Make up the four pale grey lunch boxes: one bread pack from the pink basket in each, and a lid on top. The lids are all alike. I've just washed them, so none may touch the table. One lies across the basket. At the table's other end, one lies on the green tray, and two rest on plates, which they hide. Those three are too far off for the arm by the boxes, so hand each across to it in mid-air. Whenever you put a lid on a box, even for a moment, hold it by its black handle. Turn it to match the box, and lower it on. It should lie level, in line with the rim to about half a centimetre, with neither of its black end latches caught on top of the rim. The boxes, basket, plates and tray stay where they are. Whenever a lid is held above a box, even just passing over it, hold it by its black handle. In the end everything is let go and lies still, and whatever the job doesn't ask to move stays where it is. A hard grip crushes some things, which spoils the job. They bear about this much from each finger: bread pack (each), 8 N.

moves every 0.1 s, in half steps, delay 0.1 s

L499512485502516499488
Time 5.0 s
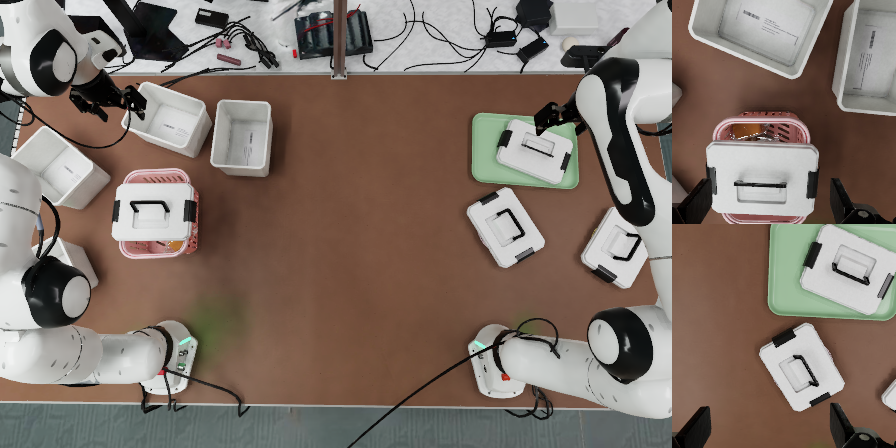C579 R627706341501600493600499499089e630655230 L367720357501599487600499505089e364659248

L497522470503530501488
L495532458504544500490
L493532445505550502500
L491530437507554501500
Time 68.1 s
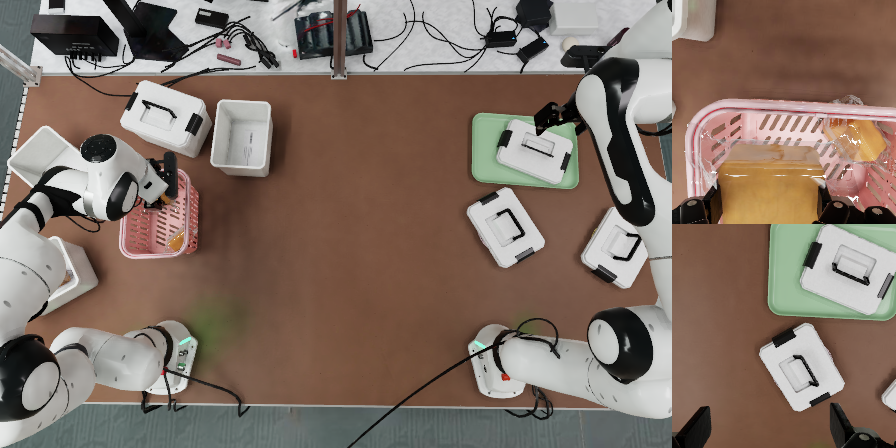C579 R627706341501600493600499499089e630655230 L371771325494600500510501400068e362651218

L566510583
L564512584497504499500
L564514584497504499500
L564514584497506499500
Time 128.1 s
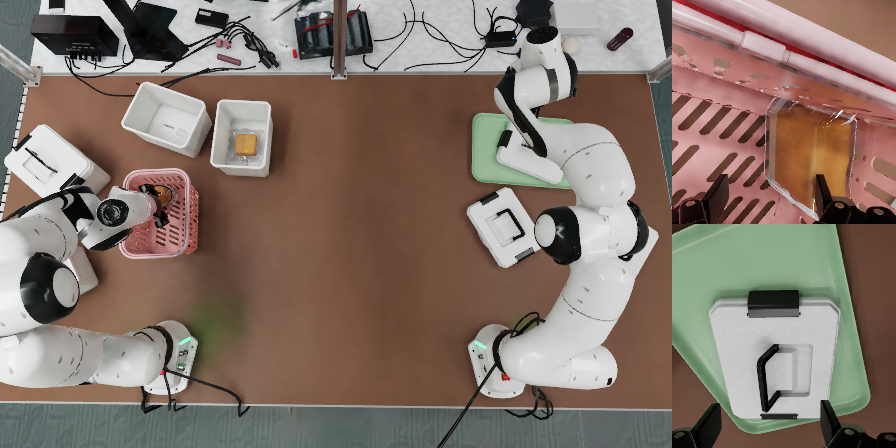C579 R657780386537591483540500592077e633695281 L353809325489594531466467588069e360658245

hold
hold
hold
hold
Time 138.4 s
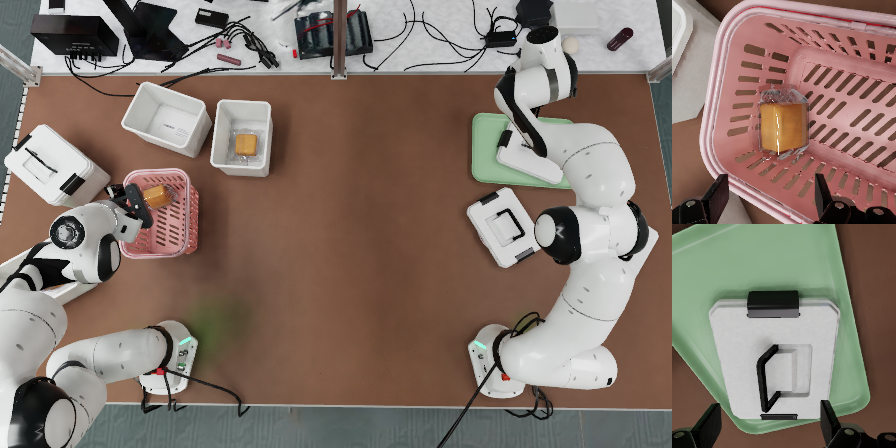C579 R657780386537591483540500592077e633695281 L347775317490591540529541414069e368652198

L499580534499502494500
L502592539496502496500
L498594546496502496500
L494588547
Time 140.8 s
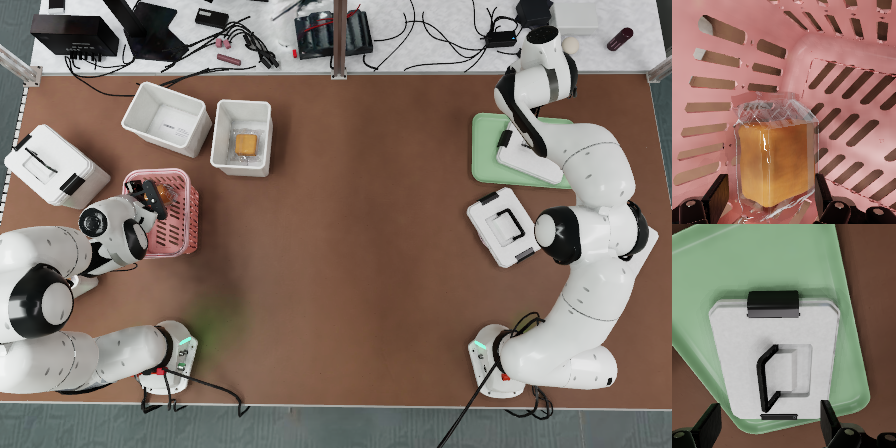C579 R657780386537591483540500592077e633695281 L345803329494591541529541413069e359657243

L502510508
L500506504
hold
hold
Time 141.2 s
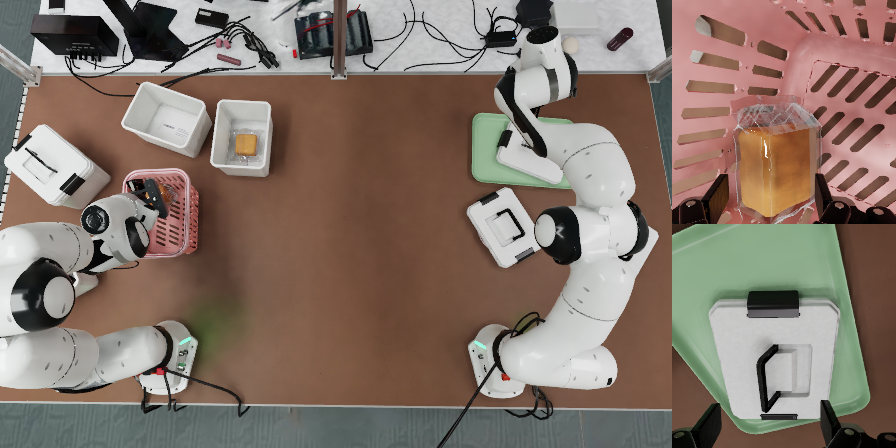C579 R657780386537591483540500592077e633695281 L346805331494591540529540413069e359658245

hold
L501496497
L501496497
L501496497
L501496497
L501496497
L501496497
L501496497
L501496497
L501496497
L501496497
L501496497
hold
L502500495
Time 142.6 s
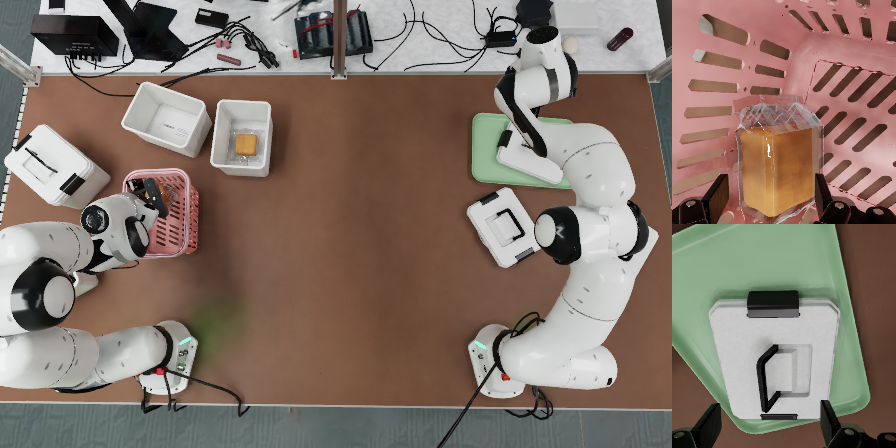C579 R657780386537591483540500592077e633695281 L346805331494591541529541413069e359658245

L502500495
L503502496
hold
hold
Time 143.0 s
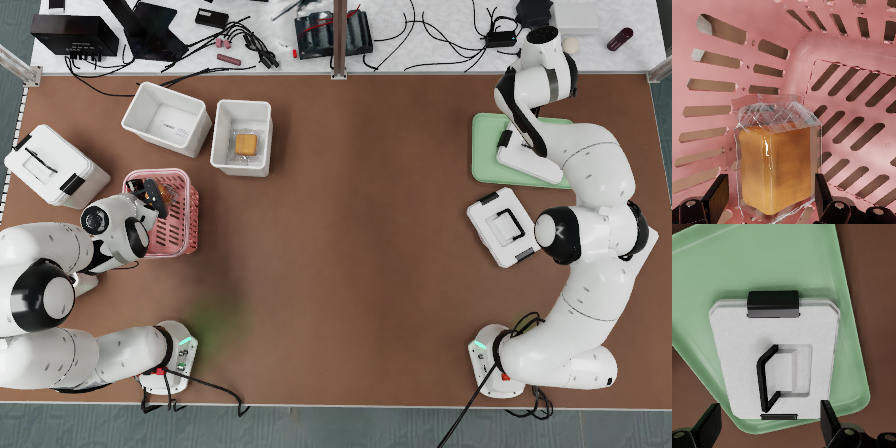C579 R657780386537591483540500592077e633695281 L346805330494591541529540413069e359658245

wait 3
L499506503
L498512505
L499516507
L498520510
L499526512
L497528513
L497532517
L495532521
L495532525
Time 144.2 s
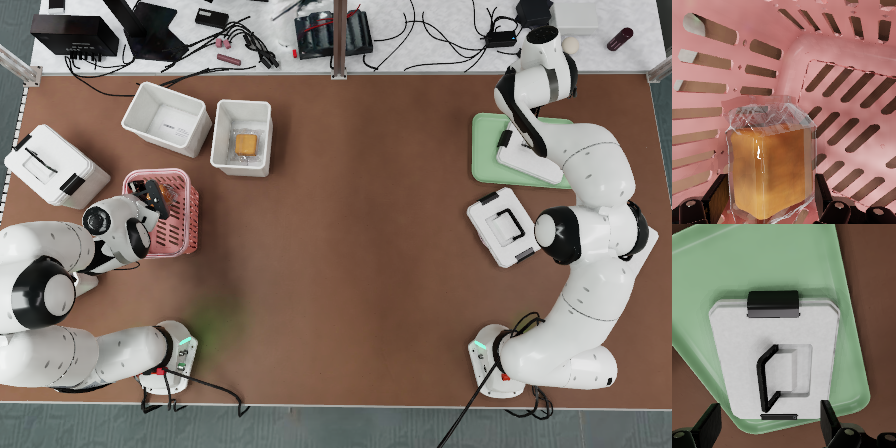C579 R657780386537591483540500592077e633695281 L346807330494592540529540413069e358658246

L495534525
L493534526
L493534526
L494528523
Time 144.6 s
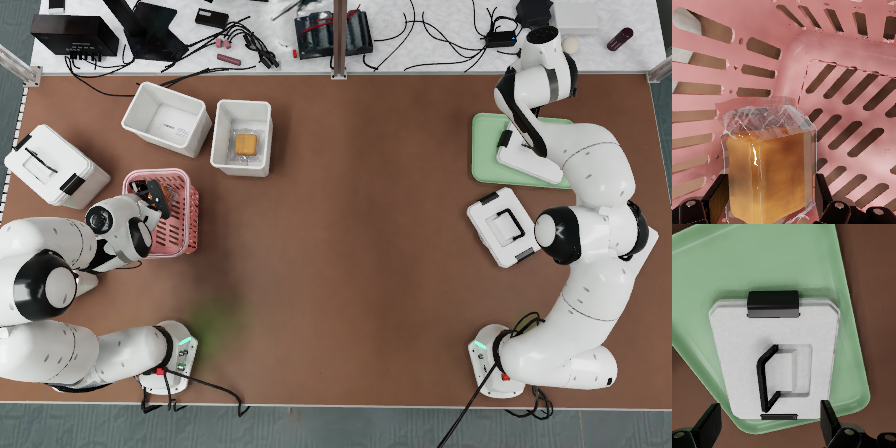C579 R657780386537591483540500592077e633695281 L346809331494592540529540413069e358660249

L493522521
L494518519
L493516517
L494514510
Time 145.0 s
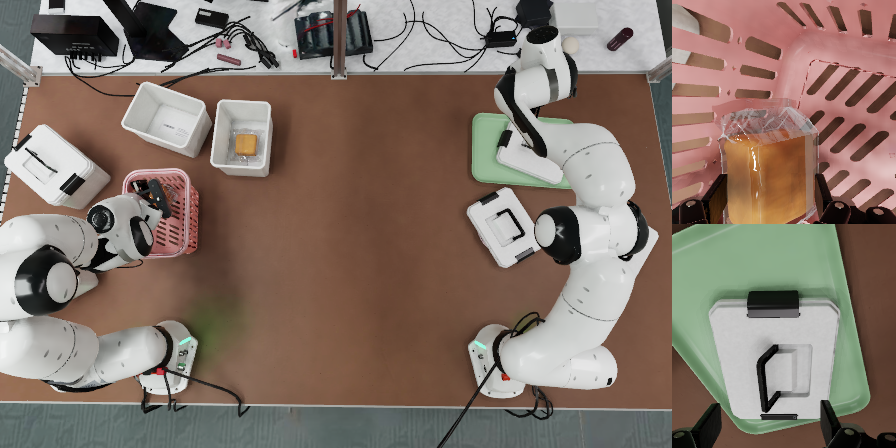C579 R657780386537591483540500592077e633695281 L346810332495592540529540413069e357661251

L497512504
L499512498
L502508495
L503506487
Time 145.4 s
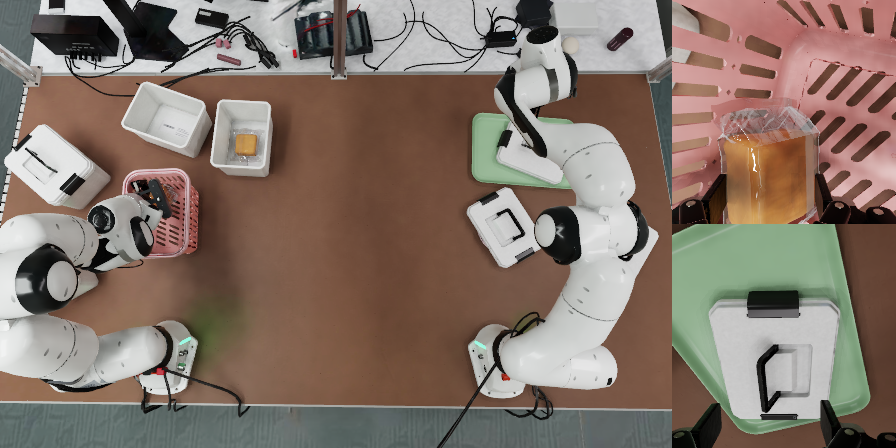C579 R657780386537591483540500592077e633695281 L346811332494591540529540413069e357661252

L504506485
L505504479
L507502479
L508500476
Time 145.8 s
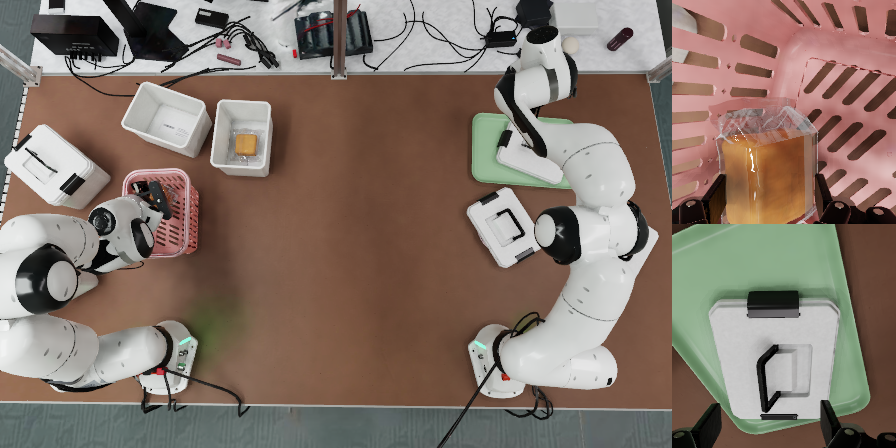C579 R657780386537591483540500592077e633695281 L346811331494591541529541413069e357661252

L510498475
L513496471
L513494471
L513494471
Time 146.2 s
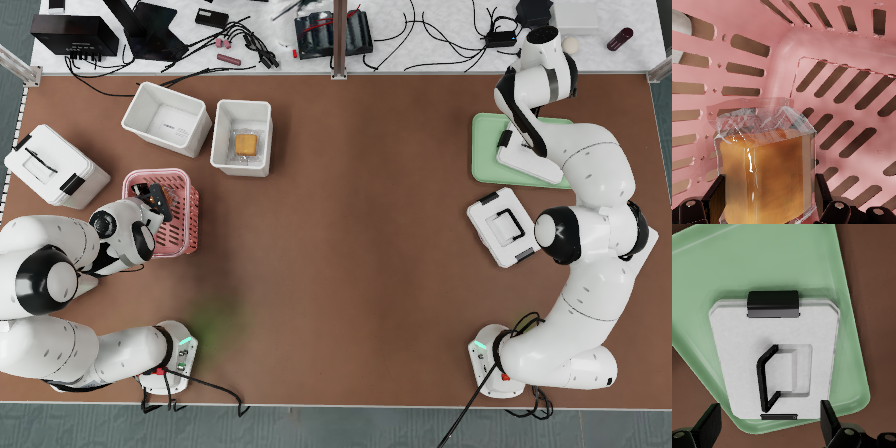C579 R657780386537591483540500592077e633695281 L346811329494591541529541413069e357661251

L513494471
L513492471
L511494477
L509494482
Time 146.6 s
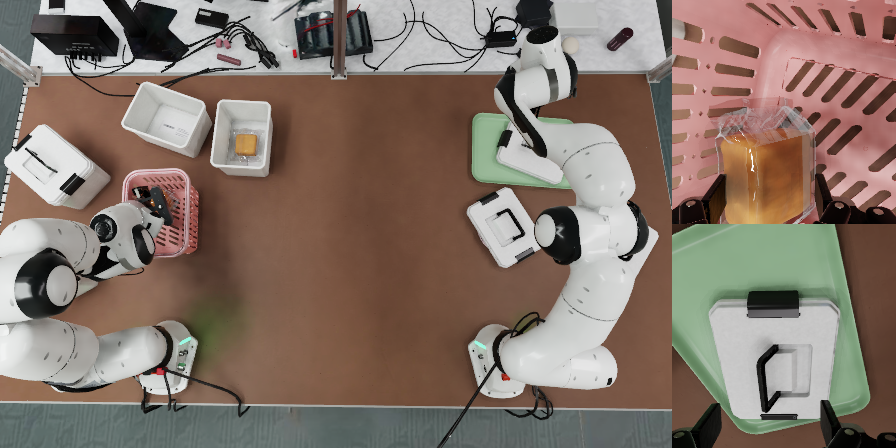C579 R657780386537591483540500592077e633695281 L347811326494591540528541413069e358660250

L510494488493496495500
L510492493486496494500
L510490497479496493500
L508488503477496494500
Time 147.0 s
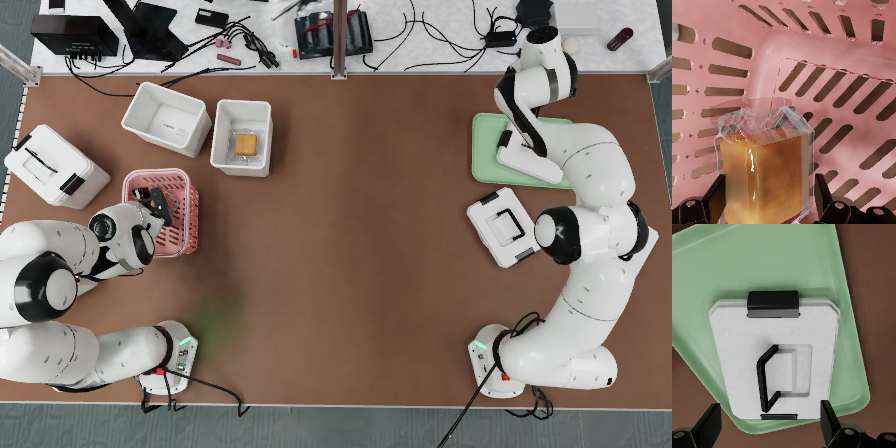C579 R657780386537591483540500592077e633695281 L348811325494593537529537412069e359659248

L509488505479498495500
L509490505482498495500
L506492504485498496500
L502494504487496495500
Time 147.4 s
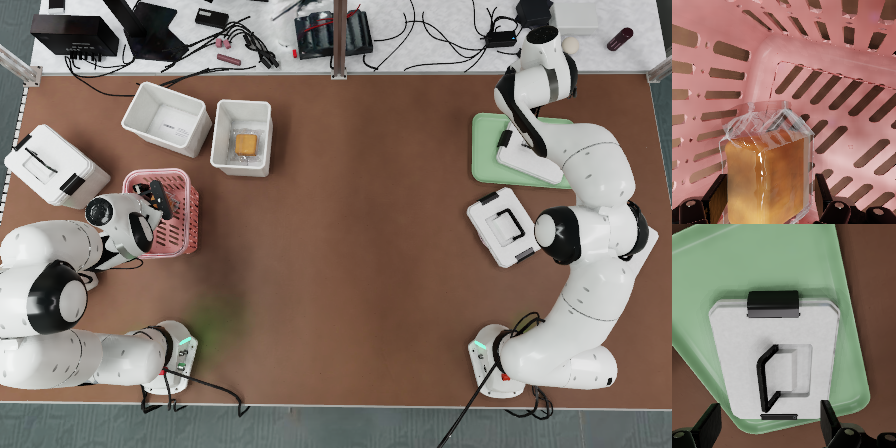C579 R657780386537591483540500592077e633695281 L348809325496596528529528408069e364658245

L503494505482496495500
L504492507479494495500
L502490508477494494500
L502488508475494495500
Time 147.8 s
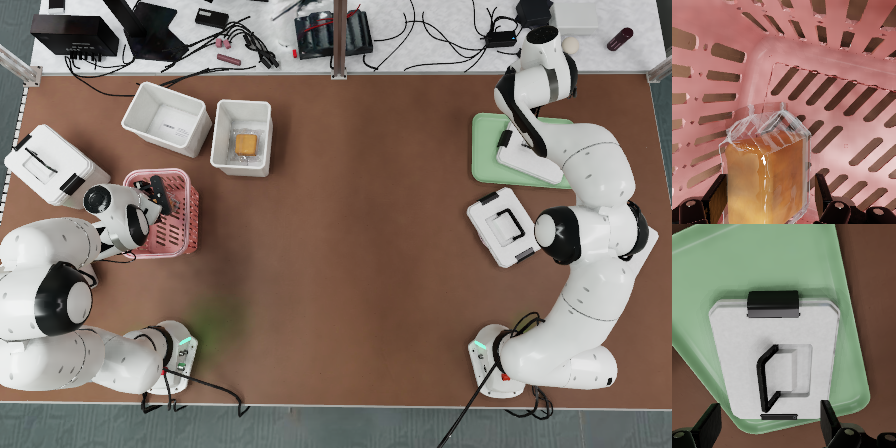C579 R657780386537591483540500592077e633695281 L349809325497598519529519406069e366657244

L499490507483494497500
L496492506488494499500
L497496504494494501500
L497498499496496500500
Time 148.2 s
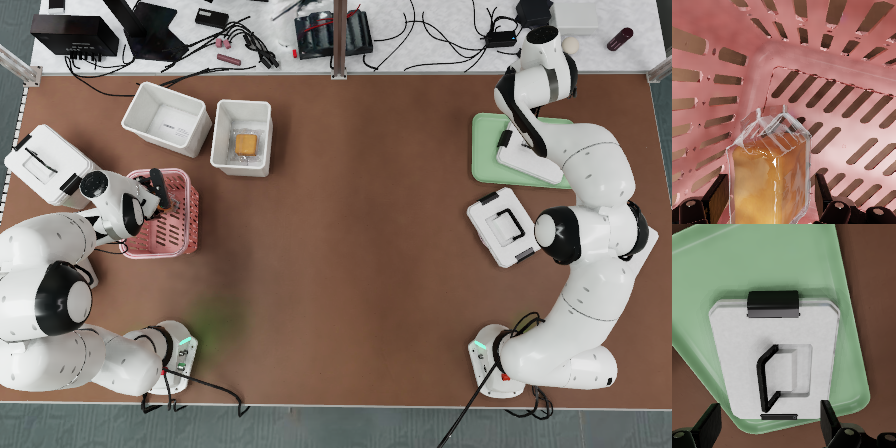C579 R657780386537591483540500592077e633695281 L349808326499599512530512405069e366657243

hold
hold
hold
hold
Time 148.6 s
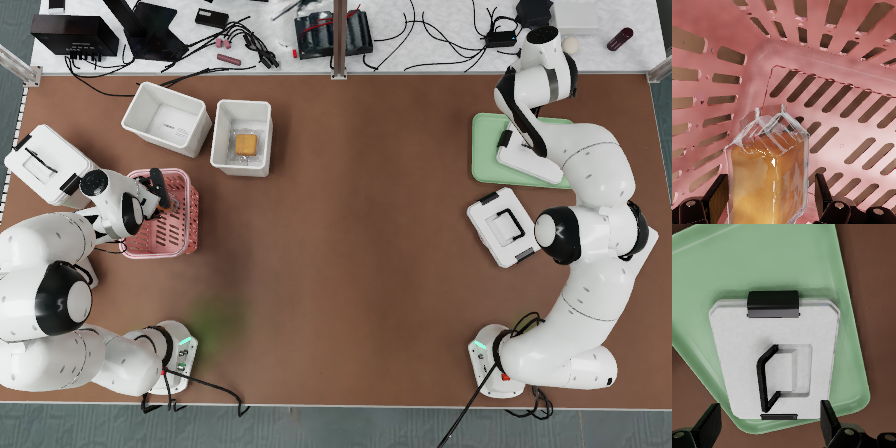C579 R657780386537591483540500592077e633695281 L349808326499599510531510406069e366657243

hold
hold
hold
hold
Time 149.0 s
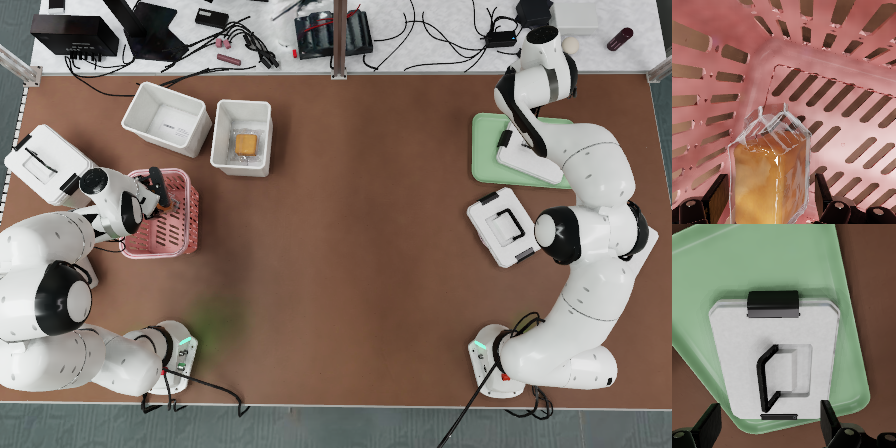C579 R657780386537591483540500592077e633695281 L349808326499599510532510406069e366657243

L499506498496500502500
L501510497495498503500
L501510493489498501500
L502510490487498500500
L502508490484500499500
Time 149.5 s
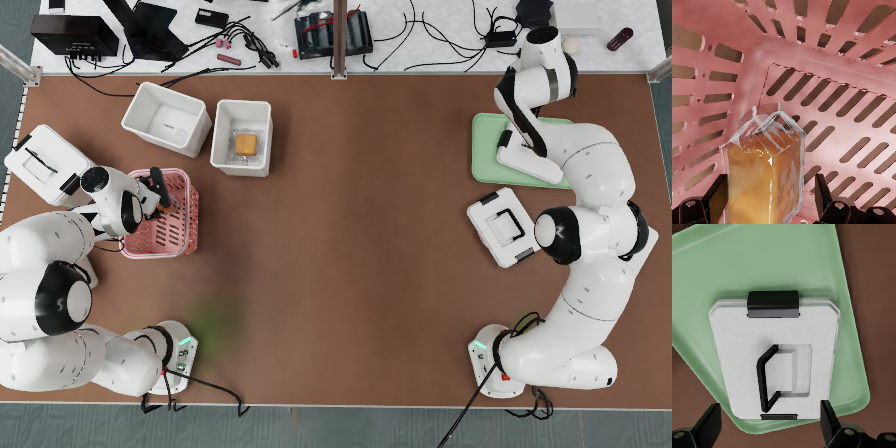C579 R657780386537591483540500592077e633695281 L350808325499600507533507406069e366657243

L501506488483500497500
L502504486480500496500
L502506486479500495500
L501506484479500495500
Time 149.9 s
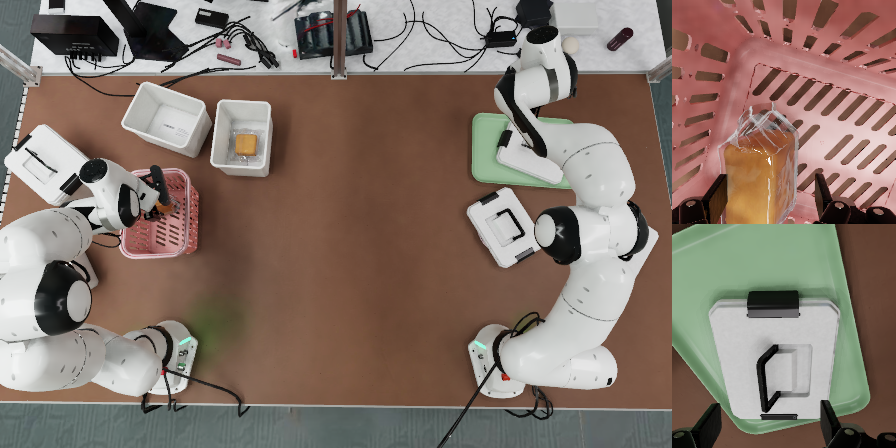C579 R657780386537591483540500592077e633695281 L350807323501600498533498406069e366657243

L499506485479500495500
L497510490485502496500
L496512497492502497500
L496514500
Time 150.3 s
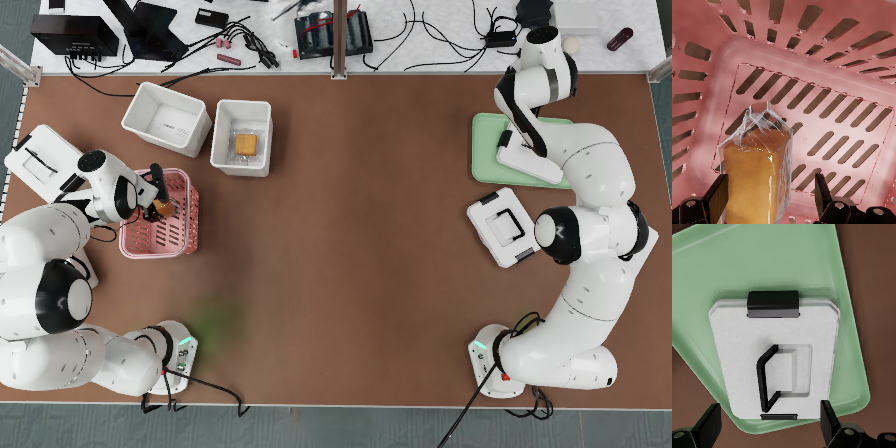C579 R657780386537591483540500592077e633695281 L351806320503599489533489406069e366657244

L496514502
L496512502
L496512502
L496512502
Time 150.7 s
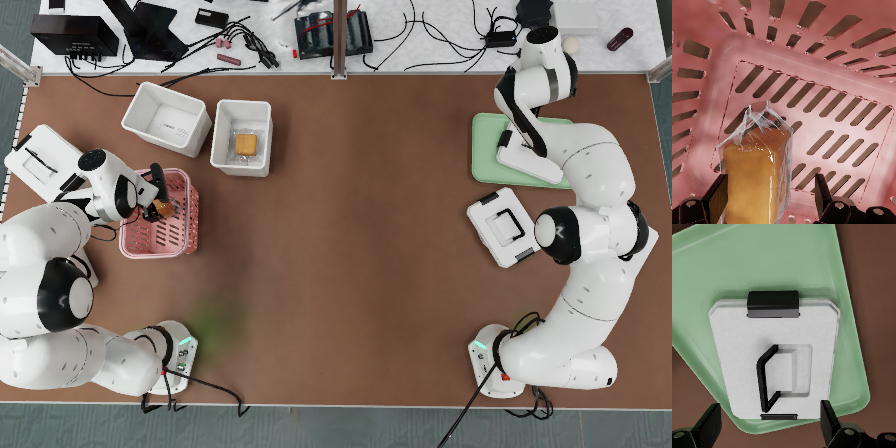C579 R657780386537591483540500592077e633695281 L351807320503599488533488406069e366658245

L501510502
L504506503
L504500504
L504498504
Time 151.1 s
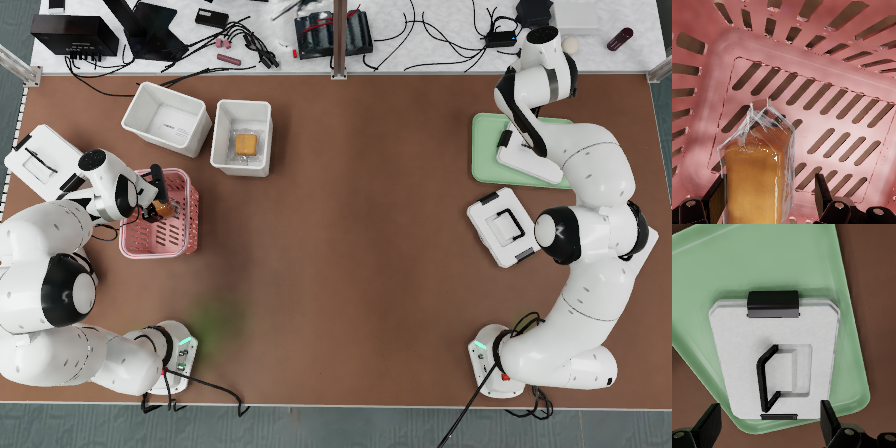C579 R657780386537591483540500592077e633695281 L350808320503599487532487406069e367658246

L502496504
L501496502
hold
hold
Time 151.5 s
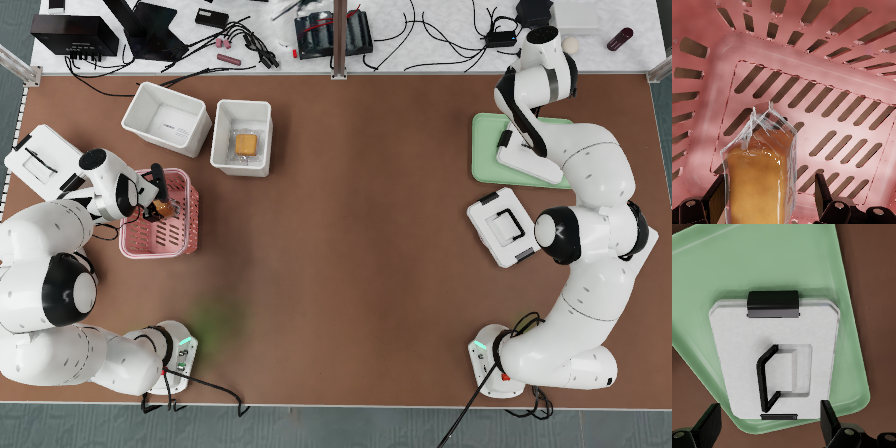C579 R657780386537591483540500592077e633695281 L351808321504599487532487406069e367658247

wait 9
L501498497500500500471
L501498497500500500471
L501500497500500500474
L500500496500500500483
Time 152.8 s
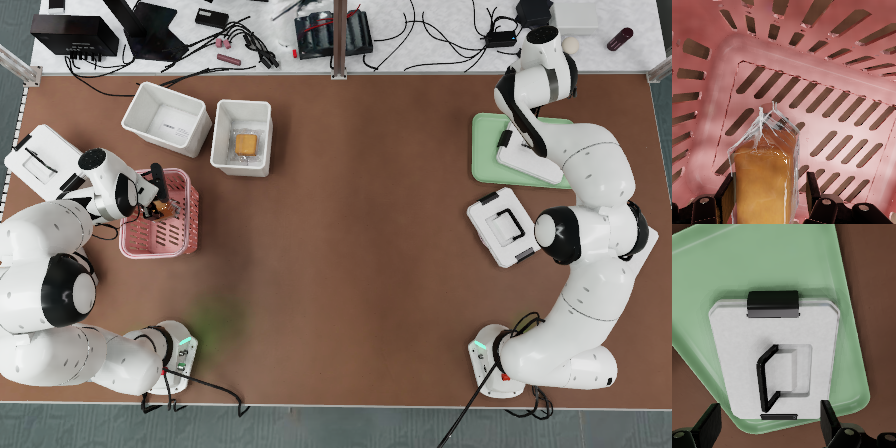C579 R657780386537591483540500592077e633695281 L351808321504599488532487406051e367658246

L500500496498500501493
L500500496
L500502496
L500502496
L500486496
L500472496
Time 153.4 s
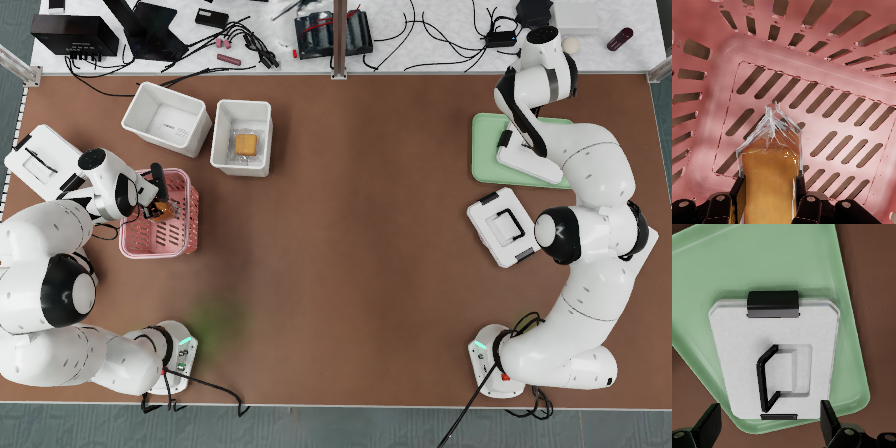C579 R657780386537591483540500592077e633695281 L351808321504599488532487406039e367658246

L500448496
L499426498
L497408499
L496398500
